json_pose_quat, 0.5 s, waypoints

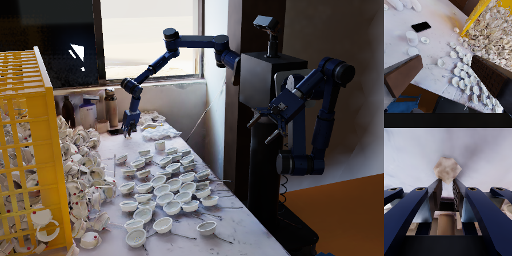R 549 -536 20, 13 -46 -88, 97 25 0, 18. L 310 528 369, 76 0 -65, 34 -85 40, 75. Camera 933 1618 845, -32 -88 -34, -94 34 0
{"right": {"position": [0.549, -0.536, 0.020], "rotation": [0.196, 0.592, 0.767, -0.149], "gripper": 0.018}, "left": {"position": [0.310, 0.528, 0.369], "rotation": [0.117, 0.874, 0.249, 0.401], "gripper": 0.075}}

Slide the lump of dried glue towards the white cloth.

{"right": {"position": [0.545, -0.513, 0.021], "rotation": [0.195, 0.593, 0.767, -0.148]}}
